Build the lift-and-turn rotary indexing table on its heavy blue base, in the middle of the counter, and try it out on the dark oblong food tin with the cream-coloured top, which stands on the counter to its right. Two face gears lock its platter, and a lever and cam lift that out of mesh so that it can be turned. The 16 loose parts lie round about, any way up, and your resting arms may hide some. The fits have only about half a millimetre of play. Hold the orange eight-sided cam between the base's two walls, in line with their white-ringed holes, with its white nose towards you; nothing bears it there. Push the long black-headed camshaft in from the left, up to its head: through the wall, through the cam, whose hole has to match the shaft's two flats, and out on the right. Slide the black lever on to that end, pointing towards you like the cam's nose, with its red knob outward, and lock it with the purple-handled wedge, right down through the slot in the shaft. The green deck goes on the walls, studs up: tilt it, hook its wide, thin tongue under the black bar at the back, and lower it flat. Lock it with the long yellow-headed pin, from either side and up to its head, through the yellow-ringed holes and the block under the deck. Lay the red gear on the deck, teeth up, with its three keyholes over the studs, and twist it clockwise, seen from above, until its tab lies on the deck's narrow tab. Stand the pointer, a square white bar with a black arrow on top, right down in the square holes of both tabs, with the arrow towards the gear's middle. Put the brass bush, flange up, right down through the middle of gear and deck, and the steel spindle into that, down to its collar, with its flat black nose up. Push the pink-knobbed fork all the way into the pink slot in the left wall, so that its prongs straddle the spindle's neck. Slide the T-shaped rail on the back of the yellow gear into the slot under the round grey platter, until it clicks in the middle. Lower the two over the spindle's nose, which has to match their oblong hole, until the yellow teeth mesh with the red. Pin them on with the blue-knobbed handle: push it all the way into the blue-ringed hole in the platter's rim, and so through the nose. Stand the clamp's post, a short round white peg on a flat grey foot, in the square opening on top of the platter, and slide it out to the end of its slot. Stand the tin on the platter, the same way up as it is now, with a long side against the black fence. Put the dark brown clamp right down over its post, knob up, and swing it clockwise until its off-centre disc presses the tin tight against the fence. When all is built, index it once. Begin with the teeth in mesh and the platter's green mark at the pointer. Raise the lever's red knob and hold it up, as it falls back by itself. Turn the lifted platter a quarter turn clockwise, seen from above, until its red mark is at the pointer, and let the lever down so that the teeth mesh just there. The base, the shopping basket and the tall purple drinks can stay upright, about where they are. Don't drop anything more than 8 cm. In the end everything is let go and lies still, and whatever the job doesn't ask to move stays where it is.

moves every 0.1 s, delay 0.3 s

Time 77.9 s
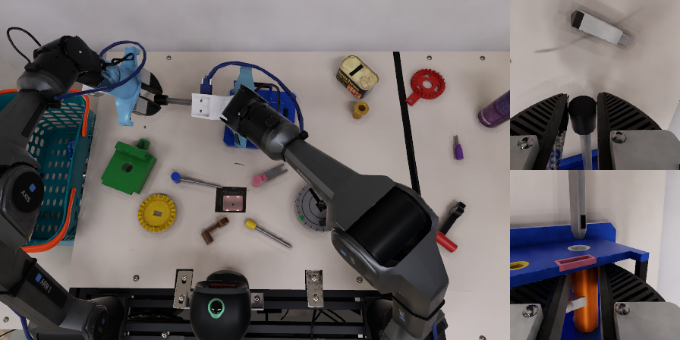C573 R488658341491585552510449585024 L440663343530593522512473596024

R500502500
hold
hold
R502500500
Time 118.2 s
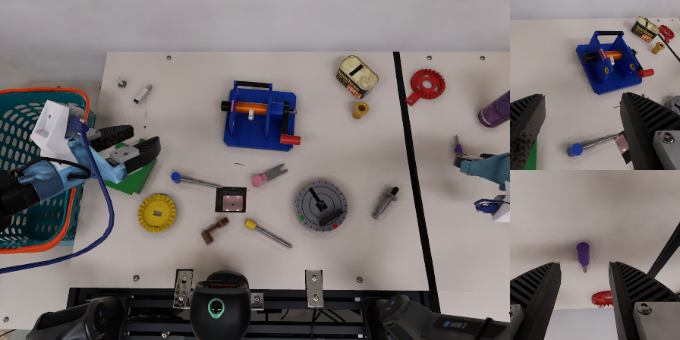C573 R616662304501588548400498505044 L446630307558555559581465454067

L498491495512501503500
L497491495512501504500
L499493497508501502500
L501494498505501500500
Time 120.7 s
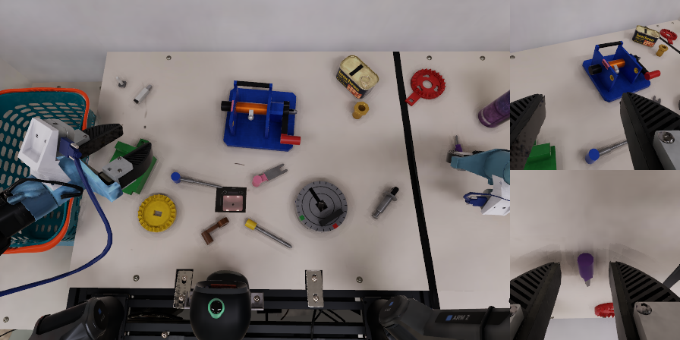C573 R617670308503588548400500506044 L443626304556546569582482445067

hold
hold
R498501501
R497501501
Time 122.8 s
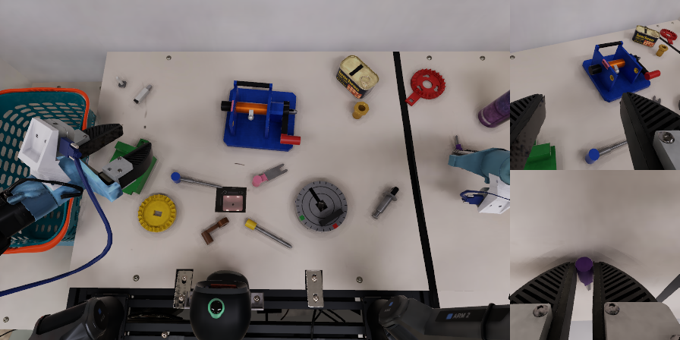C573 R617671309503588548400500507015 L443626304556546569582482445067

R485490503498484485490
R484494503498484485490
R486494505499483485490
R487493506499483485490
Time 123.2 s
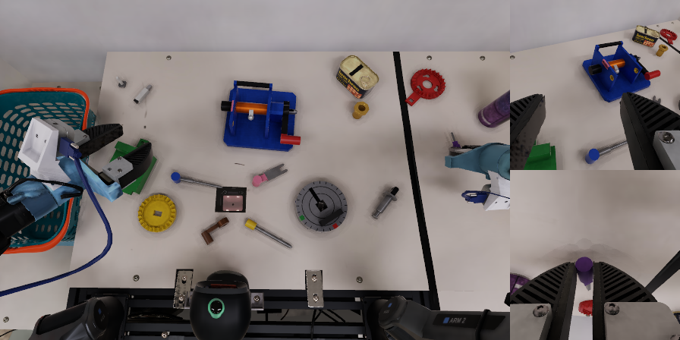C573 R613667310505589545401510492015 L443626304556546569582482445067

R487492506500482484490
R486492505500482484490
R486492505500481484490
R486491506501481484490
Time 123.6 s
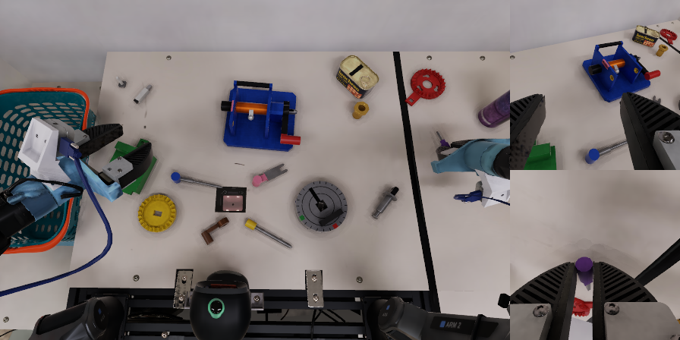C573 R608666311509589544407523472015 L443626304556546569582482445067

R485491506501480483490
R485490506502480483490
R485490507502480484490
R485490507503480484490
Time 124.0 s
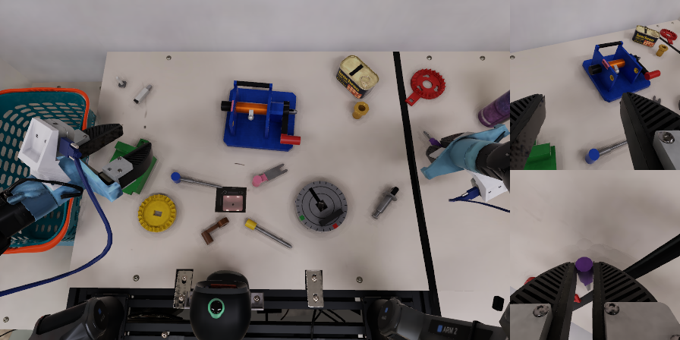C573 R604666311513588545418535455015 L443626304556546569582482445067

R484490507503480484490
R484490507503479484490
R483489508503479484490
R483489508504479484490
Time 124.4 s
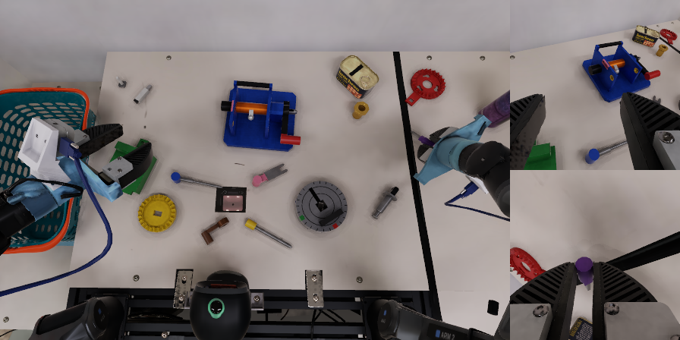C573 R598664313517586549440548436015 L443626304556546569582482445067

R483489508505479485490
R482489508505479485490
R482488508505479485490
R481488509505479485490
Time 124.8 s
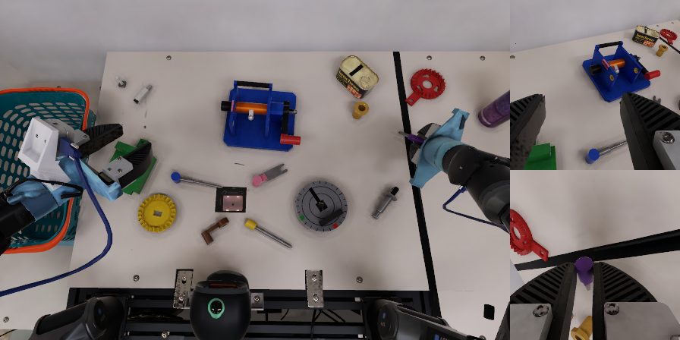C573 R593663315518583553465556425015 L443626304556546569582482445067

R481488509506478485490
R480488509506478485490
R479488509506478486490
R478488509507478486490
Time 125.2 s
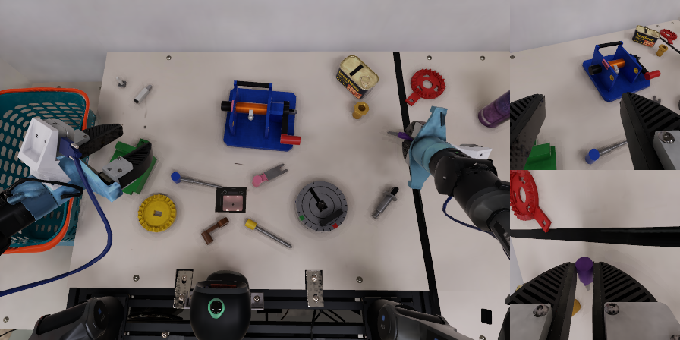C573 R588661317517579559492561421015 L443626304556546569582482445067

R478488509507478486490
R477488509507478486490
R477487509508478487490
R476487509508478487490
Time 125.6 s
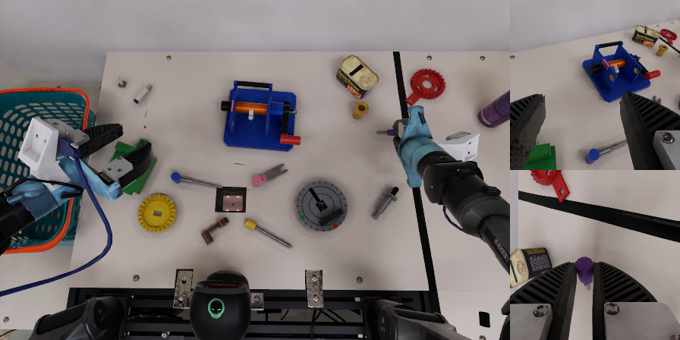C573 R582659320513574566521563425015 L443626304556546569582482445067

R476487509508477487490
R475487509508477487490
R474486508509477488490
R473487508509478489490
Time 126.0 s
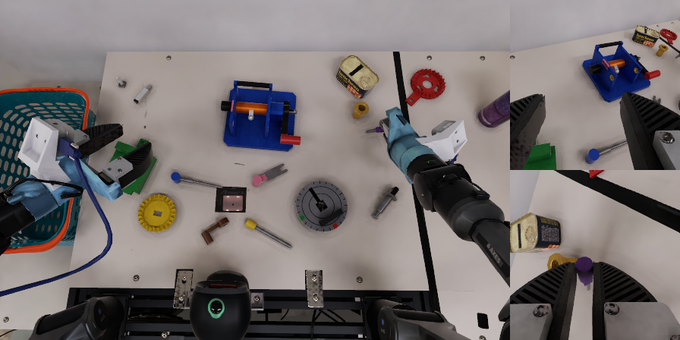C573 R575657322506570571546561436015 L443626304556546569582482445067

R473487508509477489490
R472487508509477489490
R471488507509477489490
R471490507509477489490
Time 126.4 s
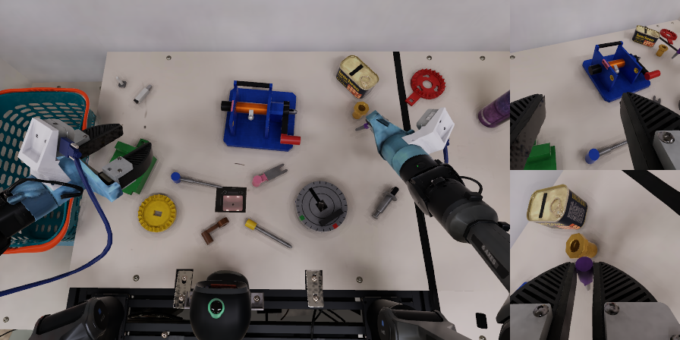C573 R568654325497565576568557454015 L443626304556546569582482445067

R471490507509477490490
R471490508509477490490
R470489508510477490490
R470487509510476490490
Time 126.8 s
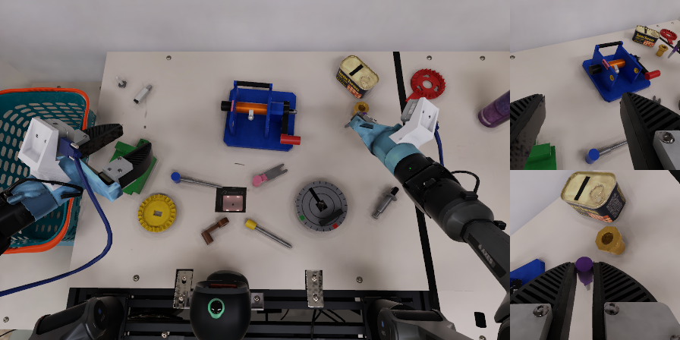C573 R561651328487560579582551474015 L443626304556546569582482445067

R470487509511476491490
R470487509511476491490
R470487508511476491490
R470487508511477492490
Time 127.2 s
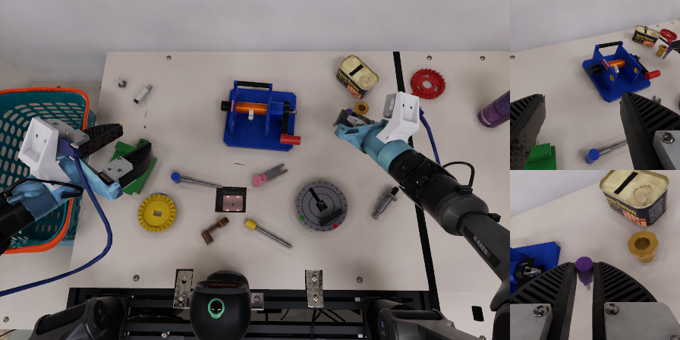C573 R551650330473556578592540502015 L443626304556546569582482445067

R470487507511477492490
R470488506511477492490
R471487506511477492490
R471488506511477493490
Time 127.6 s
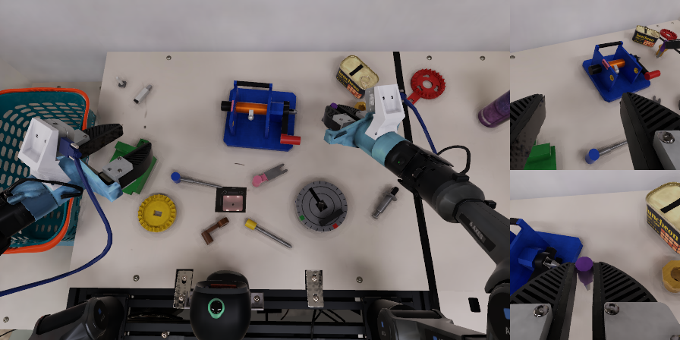C573 R542647333460553575591529529015 L443626304556546569582482445067

R471488506512477493490
R472489505511478494490
R479490503509484496490
R482491502508486497490
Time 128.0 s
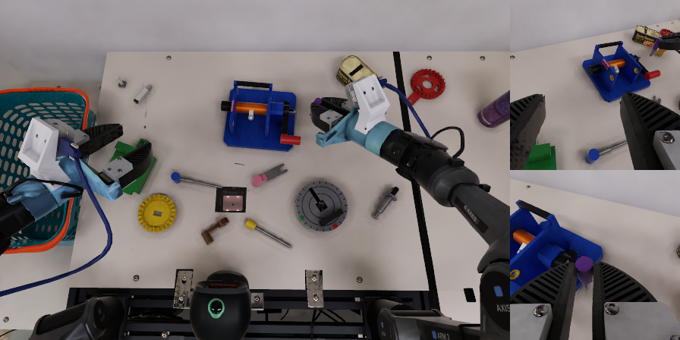C573 R533645335447550568583516553015 L443626304556546569582482445067

R484492502507487497490
R485492503506488497490
R487493502505490498490
R489496501505492499490
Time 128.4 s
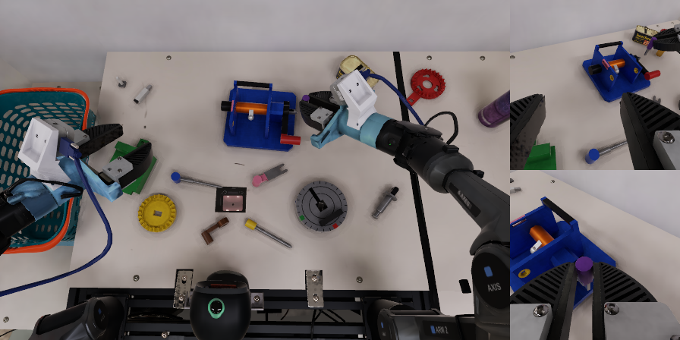C573 R527644336439549563574506567015 L443626304556546569582482445067

R490498501504493500490
R491500502504493500490
R491499502504494500490
R493497501503496501490
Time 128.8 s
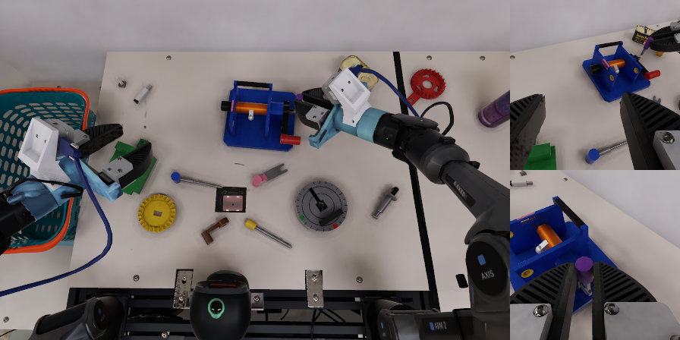C573 R523644337434549558566499575015 L443626304556546569582482445067

R495495501502497501490
R496494501502498502490
R496494501
R496494500
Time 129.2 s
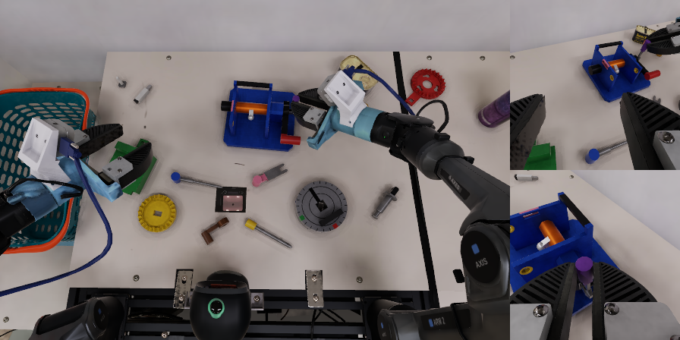C573 R521646337433549556562497578014 L443626304556546569582482445067

R497494501
R498495501
R498495501
R499497501
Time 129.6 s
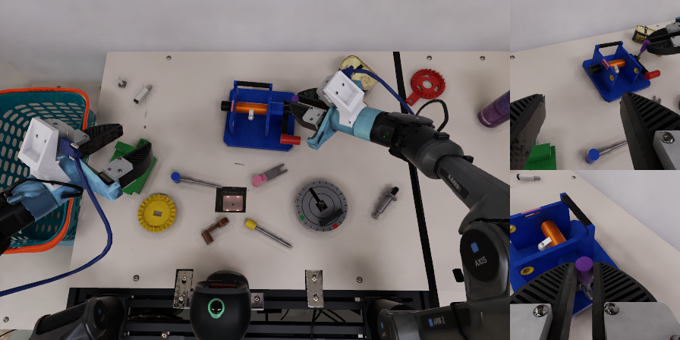C573 R521645337432548555561496579014 L443626304556546569582482445067

R500498501
hold
hold
hold
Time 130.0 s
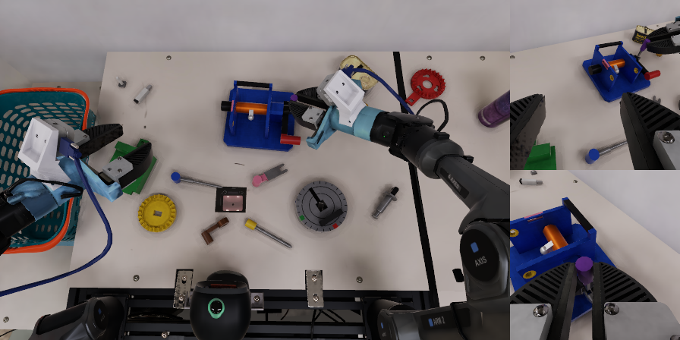C573 R520645337431547555561496579014 L443626304556546569582482445067

R503502500499501500490
R505504499499502501490
R505504499
R502504498500500500490
R500503498500498499490
R501506498
R503509500
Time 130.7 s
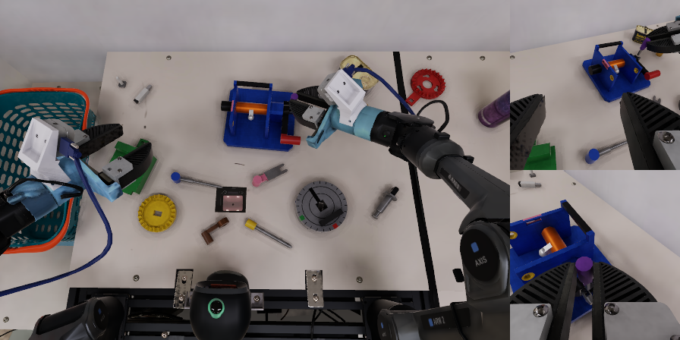C573 R520644338431546556561496579014 L443626304556546569582482445067

R502508499
R501505499
R500503499
R500503499
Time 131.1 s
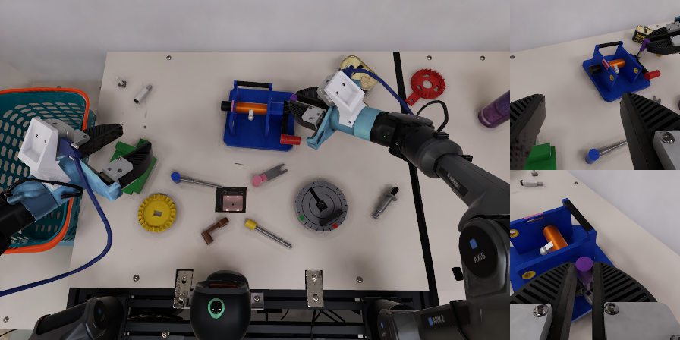C573 R520645338430546555560496580014 L443626304556546569582482445067

R501503499
R501503499
R501503499
R501503499
R501503499
R501502499
R501502499
R501502499
R501502499
R501502499
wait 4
R501503500499500498490
R503506499498500497490
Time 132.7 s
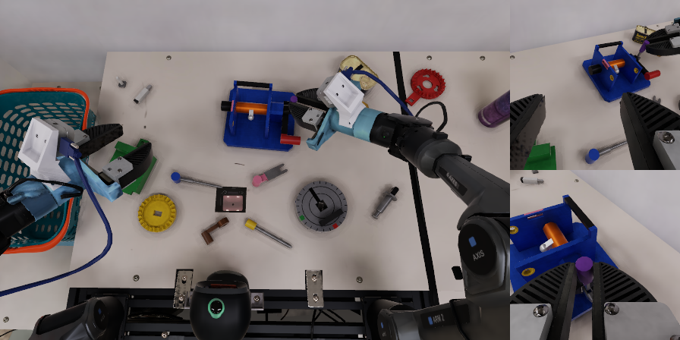C573 R520646337430546555560496580014 L443626304556546569582482445067

R503506499498501497490
R501502499499500499490
R499498500501499501490
hold
R498498499
R498498499
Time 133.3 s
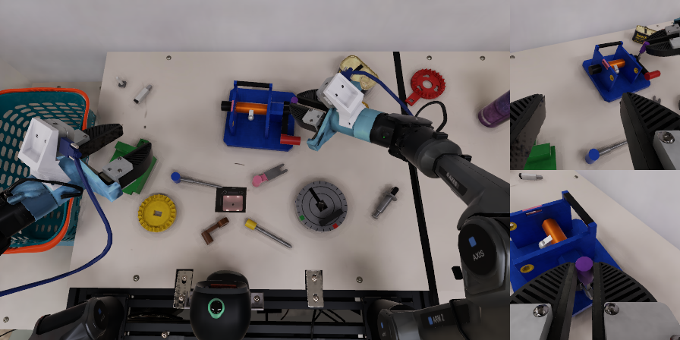C573 R521647337431548554560496580014 L443626304556546569582482445067

R498499500
R498499500
R498498499
R499498499
R499498500
R499498500
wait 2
R498502500
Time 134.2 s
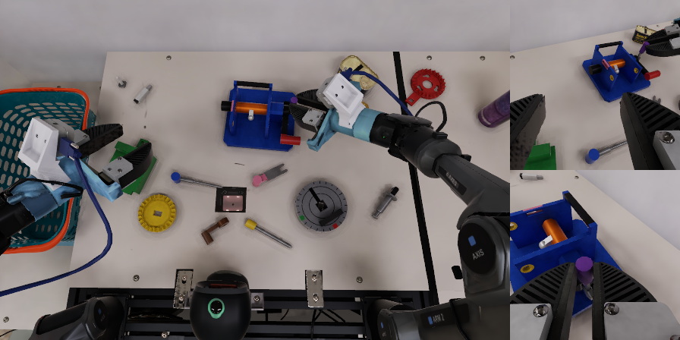C573 R520647337430547554559495580014 L443626304556546569582482445067

R498505500
R498506500
R499508500
R499509500
R499508500
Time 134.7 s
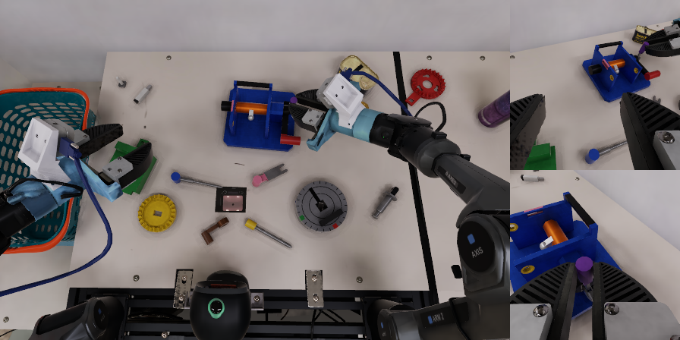C573 R520647337430546554559496581015 L443626304556546569582482445067

R499508500
R499508500
R501509501
R502509502
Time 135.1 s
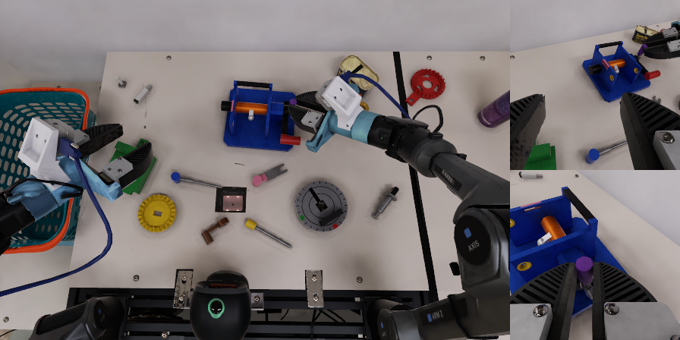C573 R520649337430546554559496580015 L443626304556546569582482445067

R503508501500501499490
R503510502
R500500500500500500490
hold
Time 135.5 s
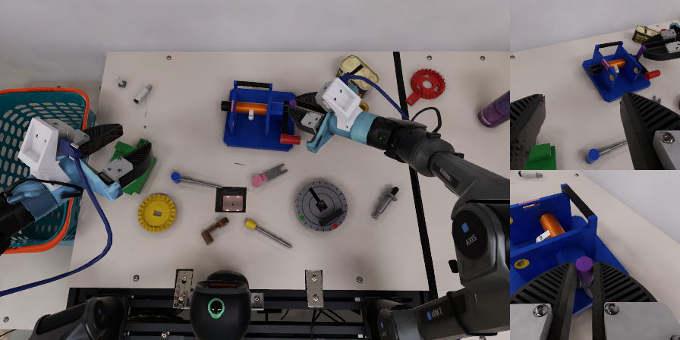C573 R520650338430546554559496580015 L443626304556546569582482445067

hold
hold
R500501500
R500504499
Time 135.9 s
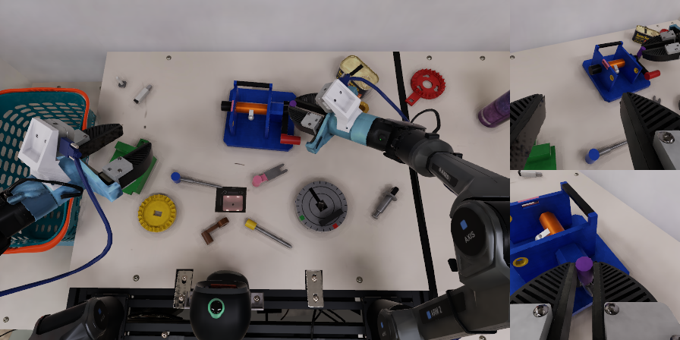C573 R520651338429545554559496580015 L443626304556546569582482445067

R500507499
R500508499
R498509498
R496509498
R497511498
R498513499499499499490
R498515499
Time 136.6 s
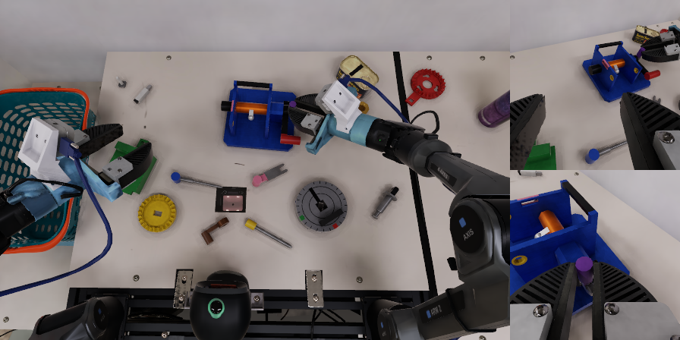C573 R520652338429545555559496580015 L443626304556546569582482445067

R500500500500500500490
hold
hold
R500502500
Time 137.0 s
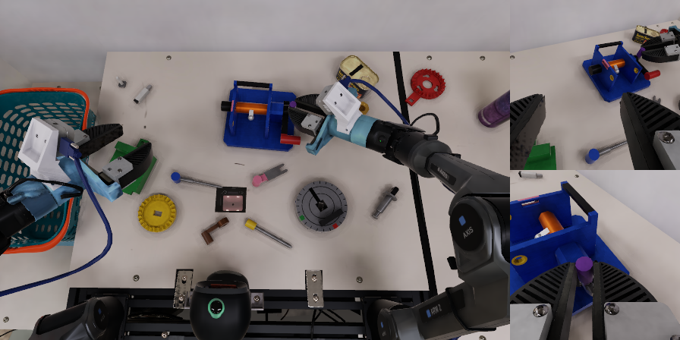C573 R520652337429544555559495581015 L443626304556546569582482445067

R500502500500500500514
R500502500500500500509
R500502500500500499506
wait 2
R501502501
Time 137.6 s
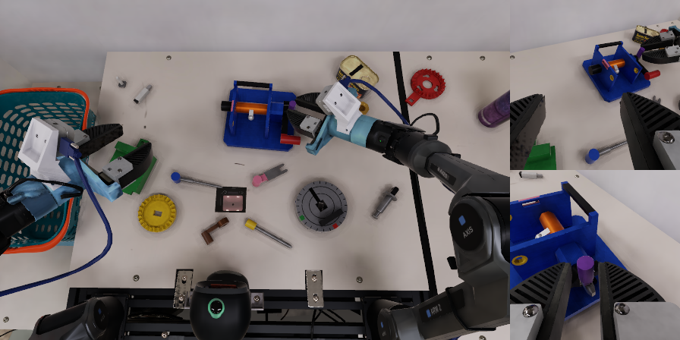C573 R520652337428543555559495581024 L443626304556546569582482445067

R501502501
R502501501
hold
hold
hold
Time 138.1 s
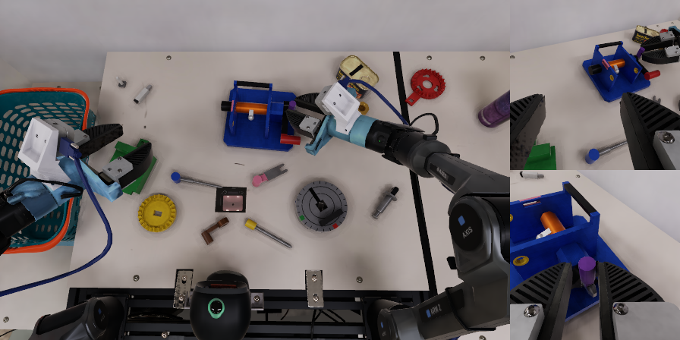C573 R520652337428544555559495581023 L443626304556546569582482445067

R507493493 L486496497501493502500
R512486485501499500500 L471493493502486504500
R513485483 L470493493502485505500
R501474486506500498505 L467489491503484506500
R488465489511500496505 L465485490504482506500
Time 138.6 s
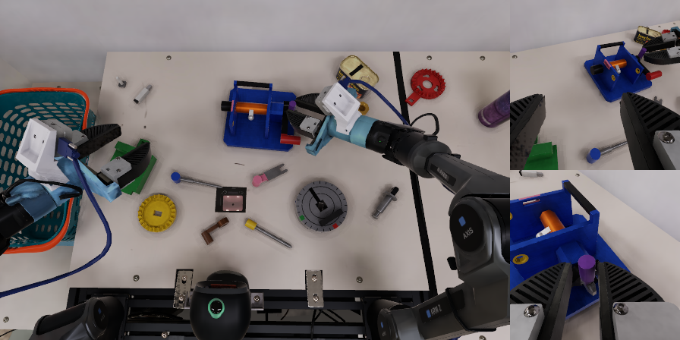C573 R521652337429544555559495581023 L441626304554546571584483448067

R487470493510500497500 L473488492504486504500
R479474495510500496506 L475490493504487504500
R472478494510501496506 L475490493503487504500
R466477493511501495500 L472488492503485505500
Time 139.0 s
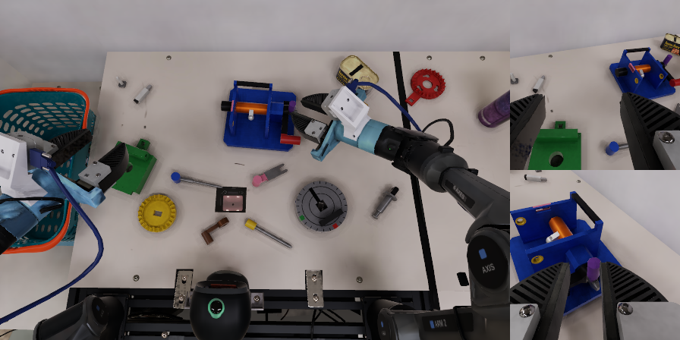C573 R521644332430543557559488580027 L431622301539545580592489462067

R475482495508500497500 L478491494502489504500
R474487495506501497505 L477491495503488504500
R469492494505501495505 L475490494503487504500
R461492493505501494500 L471488493503485505500
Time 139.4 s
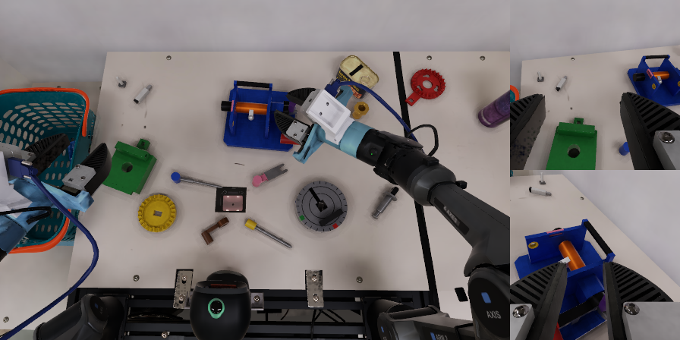C573 R512637330432540562558477578033 L425619298527544586596492473067

R469492494504500496500 L476491494502488504500
R470491496503500496506 L475490494502488504500
R466491496503500496506 L473487493502487504500
R460493495502500495500 L470484492503485505500
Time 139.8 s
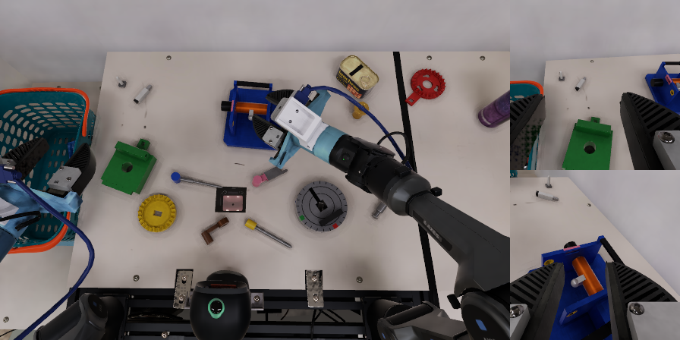C573 R501636327434541563556471578037 L418616296516543589599495485067

R467495496501500496500 L476485493503487505500
R468498496499500496500 L474484493503487504500
R465499495498500496500 L471483492502486504500
R459499494497500496500 L467481491502484504500
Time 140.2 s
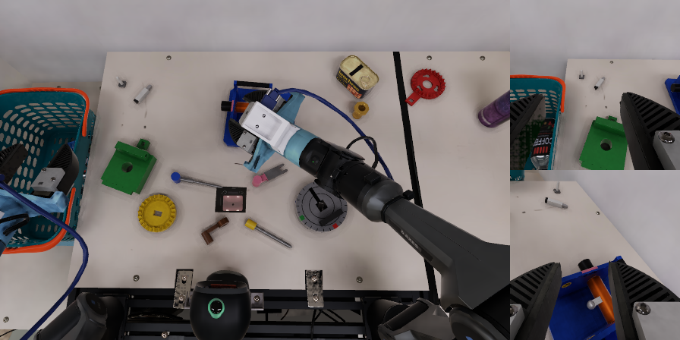C573 R489635325436543564554467577043 L411615294504543590600497497067

R466498494498499497500 L474483493502488504500
R471498495497499498500 L469481491502485504500
R472498495497499498500 L462478488502482504500
R477498497497499498500 L463478489502483503500
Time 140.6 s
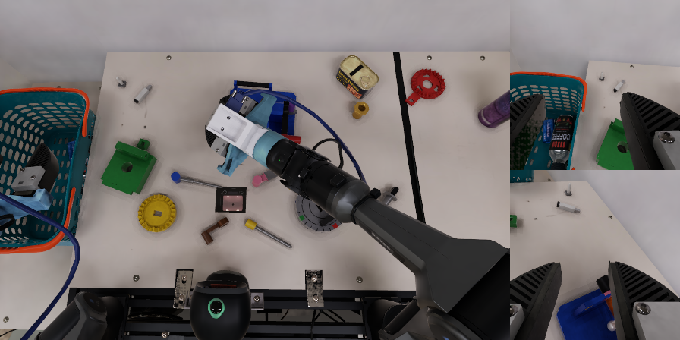C573 R477635323438548562553467578043 L404612292491542590599499510067

R475498495497499499500 L461477487502483503500
R474498495496499500500 L459476486502482503500
R476497496496499500500 L462477486501483503500
R472498495494499500500 L474484491501489502500
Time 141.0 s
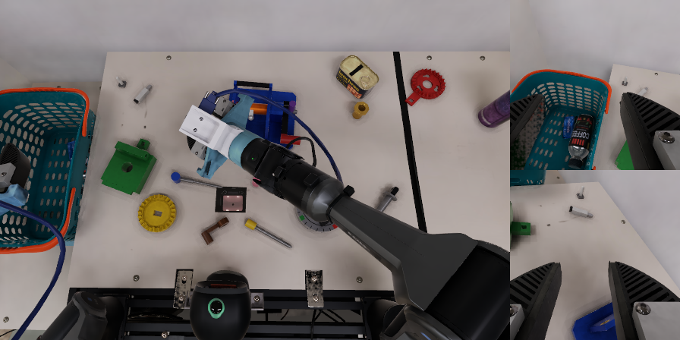C573 R468636322439553559550467580043 L394608289477542588597500526067

R468499494493497500500 L484490495501493502500
R463499492492496500500 L491493497501496502500
R461500490492496500500 L493493498501497502500
R460504490491495500500 L494493499501497502500
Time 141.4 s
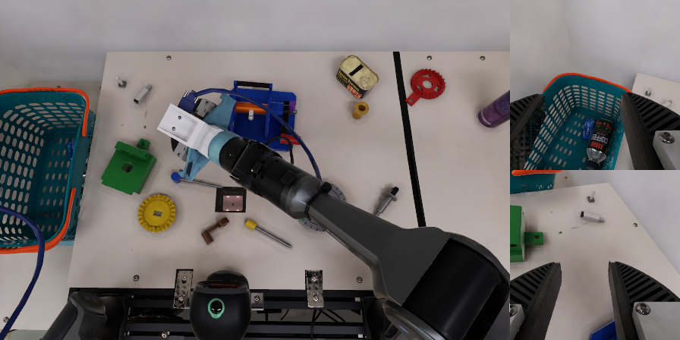C573 R460637320439556556550472582043 L386603285464541584592501539067

R460509490490494500500 L494493499501498502500
R460512490489493501500 L495494499
R469510491491494501500 L497495499
R475511492493495500500 L499497500
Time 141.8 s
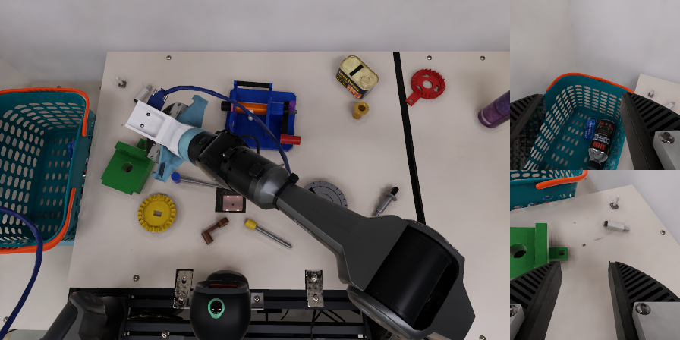C573 R447639318437562547546481587043 L385603285463541583591501541067

R480511494495495500500
R482511495496496500500
R485509496496496501500
R487506496497497501500
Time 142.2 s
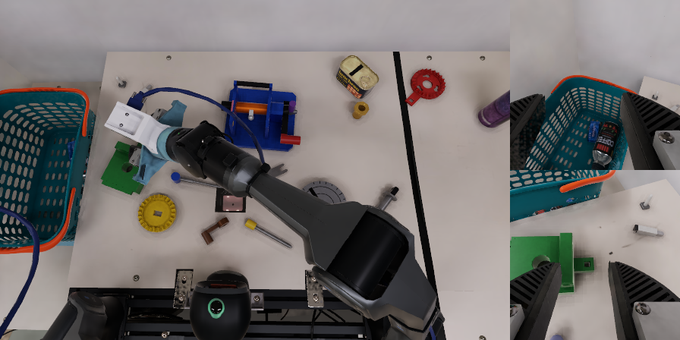C573 R437644315435567536541491591043 L383601284461540583591502542067

R489503497498497501500
R491501499
R491501499499498501500
R491501499499498501500
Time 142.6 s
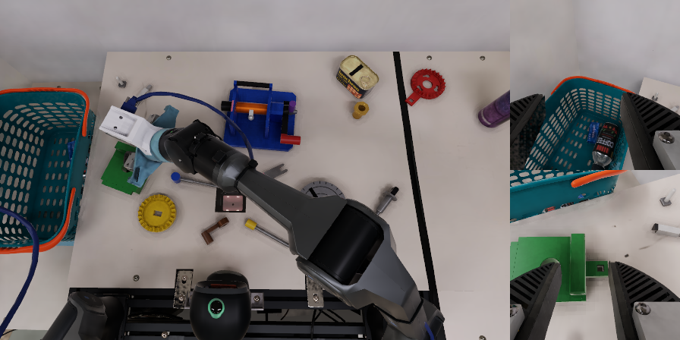C573 R433649314434569530538497592043 L383601284461540583591502542067

R491501498498497501500
R493500498
R496498499
R498496501
